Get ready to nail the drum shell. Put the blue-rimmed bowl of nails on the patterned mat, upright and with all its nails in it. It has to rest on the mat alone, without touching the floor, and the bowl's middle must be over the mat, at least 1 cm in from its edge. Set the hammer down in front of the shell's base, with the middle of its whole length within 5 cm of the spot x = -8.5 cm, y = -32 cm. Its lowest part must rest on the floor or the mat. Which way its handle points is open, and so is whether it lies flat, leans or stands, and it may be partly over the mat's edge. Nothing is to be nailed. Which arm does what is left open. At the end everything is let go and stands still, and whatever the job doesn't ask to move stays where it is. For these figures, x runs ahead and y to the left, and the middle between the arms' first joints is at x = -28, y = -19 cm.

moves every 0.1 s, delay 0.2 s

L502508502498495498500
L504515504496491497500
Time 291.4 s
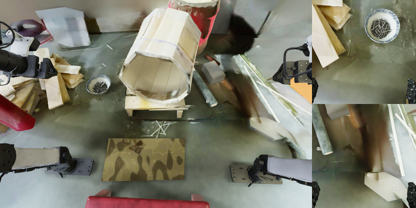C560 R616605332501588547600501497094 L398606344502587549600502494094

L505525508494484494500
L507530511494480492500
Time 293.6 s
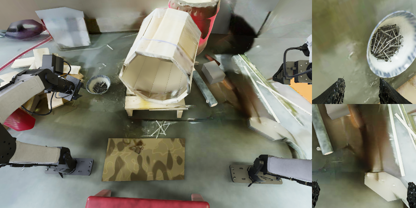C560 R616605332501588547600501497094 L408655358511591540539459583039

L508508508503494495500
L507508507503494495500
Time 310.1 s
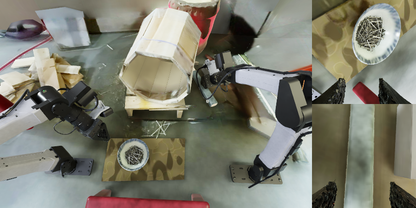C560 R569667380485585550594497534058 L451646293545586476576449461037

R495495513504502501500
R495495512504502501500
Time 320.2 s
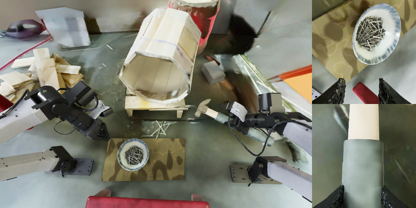C560 R581665318451580535547490588033 L451645293545586476577449461037

R462513435484472508490
R453513436484471506490
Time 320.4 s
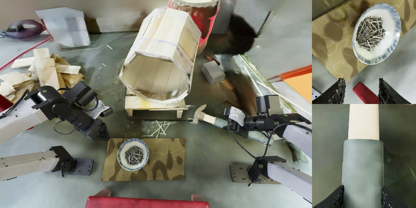C560 R578665314447580530537490592033 L451645293545586476577449461037

R452513440483473504490
R453514451483479502490
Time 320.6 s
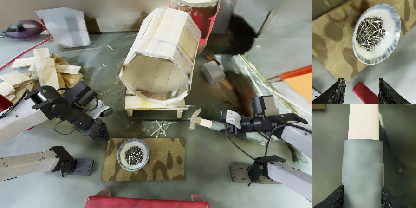C560 R572665310444580523524489597033 L451645293545586476577449461037

R456515467485485500490
R458514483488491499490
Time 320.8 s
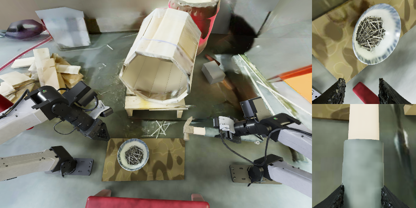C560 R564665303441580511508491599033 L451645293545586476577449461037

R458510495491495499490
R458507503494498500490
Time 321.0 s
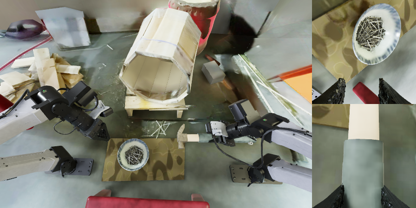C560 R557667299441581502498496600033 L451645293545586476577449461037

R458508505494500500490
R460512506494501499490
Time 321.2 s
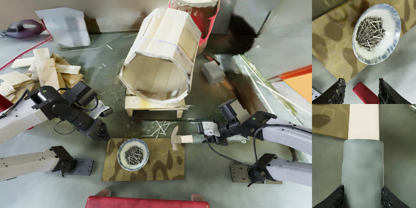C560 R550668300442582500495497600033 L451645293545586476577449461037

R462515507494502498490
R470520505494502498490
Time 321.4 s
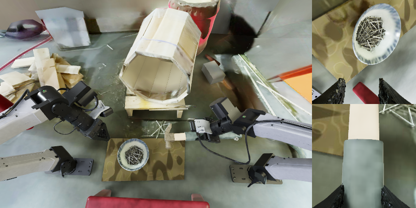C560 R542668303442582500494496600033 L451645293545586476577449461037

R477523503494503499490
R489527497494502499490
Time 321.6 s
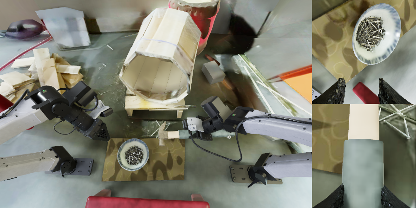C560 R536670306443582501495496600033 L451645293545586476577449461037

R496530492494500498490
R501530489494499499490
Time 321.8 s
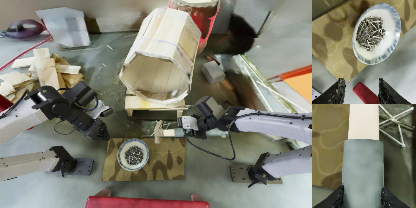C560 R532672309443582502497495600033 L451645293545586476577449461037

R503531485494498498490
R507529482493498498490
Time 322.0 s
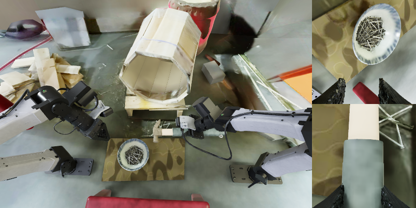C560 R531675310443582504499495600033 L451645293545586476577449461037

R509527480492497497490
R511525478492497496490
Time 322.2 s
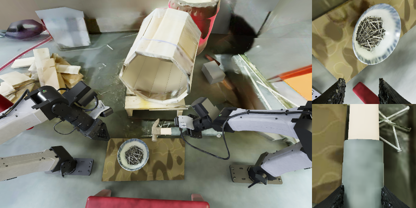C560 R529676311441581505499493600033 L451645293545586476577449461037

R511523478491497496490
R511522478491497496519
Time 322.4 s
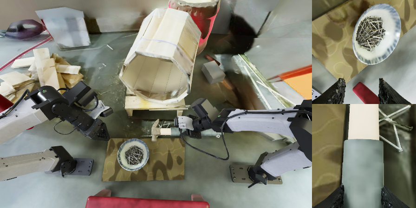C560 R529678312441581505500493600033 L451645293545586476577449461037

R512522477491497496519
R512522477491497496518
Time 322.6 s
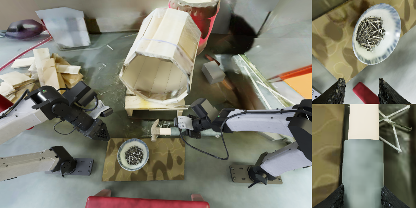C560 R529678312441580506500493600033 L451645293545586476577449461037

R518526472488497493500
R521530469486497491500
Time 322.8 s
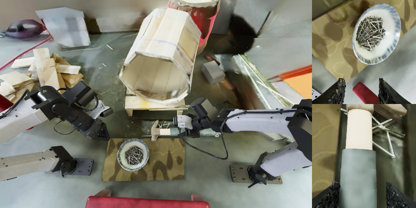C560 R527676314438578508500489599050 L451645293545586476577449461037

R522530469486497490500
R520527473488498490500
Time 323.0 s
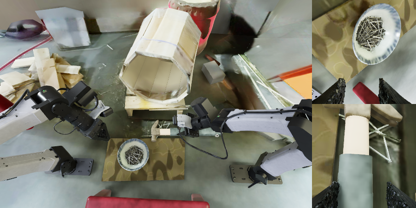C560 R526676314437577508499489599051 L451645293545586476577449461037

R517513479491499492500
R513498486494500494500
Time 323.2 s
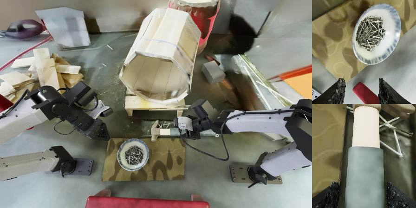C560 R528679311438579504498493600051 L451645293545586476577449461037

R515484486495500494500
R518472485495500494500
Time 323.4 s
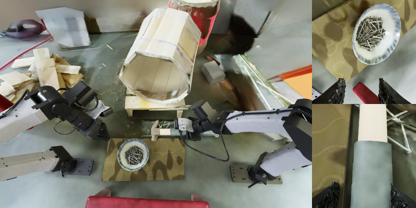C560 R528680310439579503498494600051 L451645293545586476577449461037

R521462485496500495500
R523458486498500496500
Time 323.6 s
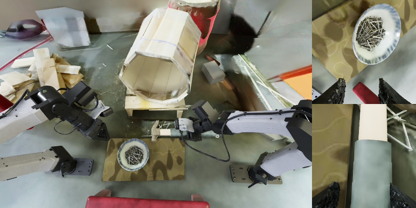C560 R530678309440580503498495600052 L451645293545586476577449461037

R528462488500500497500
R531465489501501497500
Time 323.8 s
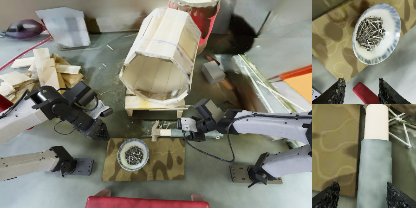C560 R532673306441581501498497600052 L451645293545586476577449461037

R530473492502501497500
R528480493502501497500
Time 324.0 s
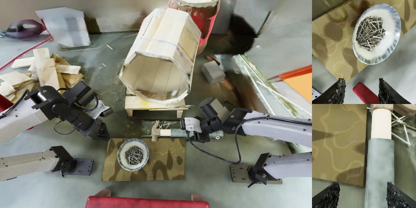C560 R535667304441581501498497600052 L451645293545586476577449461037

R521490496501500496500
R516496497500500496500
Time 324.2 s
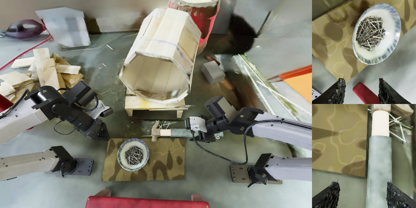C560 R539662303441581503498495600052 L451645293545586476577449461037

R511499499500500497500
R509498500
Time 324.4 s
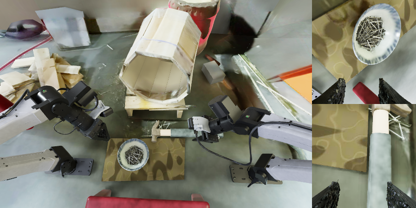C560 R541661302441581503498495600052 L451645293545586476577449461037

R508497502
R508497502
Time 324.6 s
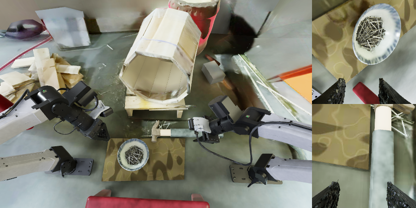C560 R541661302442582502498496600052 L451645293545586476577449461037

R506497501
R503497500
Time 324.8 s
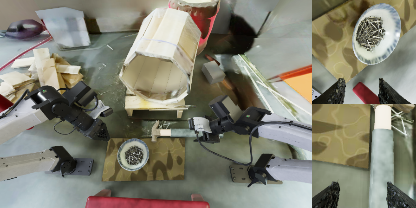C560 R542661302443582502498496600052 L451645293545586476577449461037

R502498501
hold
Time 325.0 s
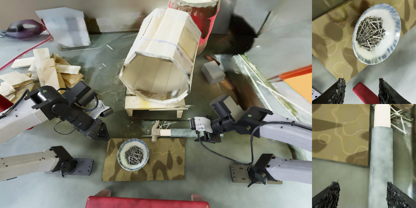C560 R543661302443582503498496600052 L451645293545586476577449461037

R500499502
R499499502
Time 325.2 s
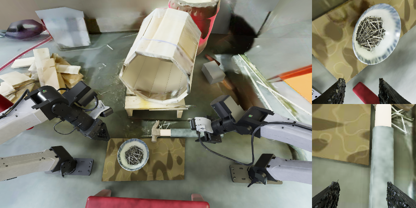C560 R543661301443582502498496600052 L451645293545586476577449461037

R499498502
R499498502
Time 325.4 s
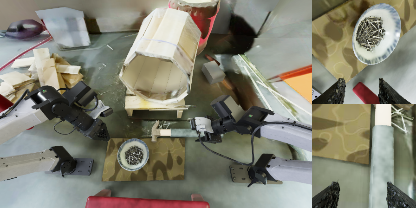C560 R543661301443582502498496600052 L451645293545586476577449461037

R499498502
R499499502
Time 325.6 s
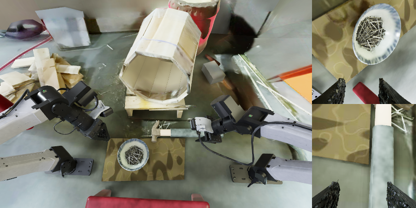C560 R543661301443582502498496600052 L451645293545586476577449461037

R499499502
R499499502
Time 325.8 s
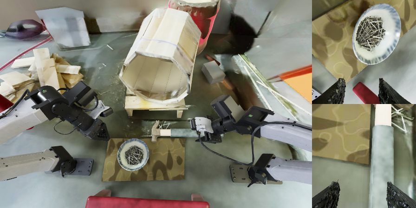C560 R543661301443582502498496600052 L451645293545586476577449461037

R499499502
R499499502
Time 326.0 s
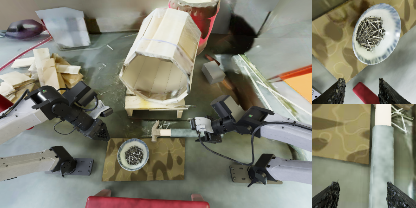C560 R543661301443582502498496600052 L451645293545586476577449461037

R499499502
R499499502
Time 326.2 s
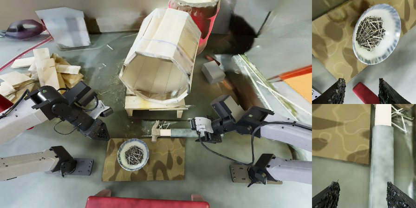C560 R543661301443582502498496600052 L451645293545586476577449461037

R499499502
R499499502
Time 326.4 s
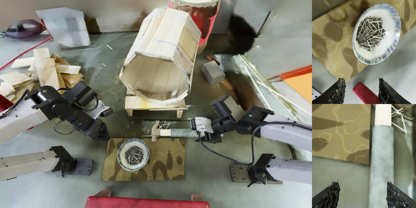C560 R543661301443582502498496600052 L451645293545586476577449461037

done
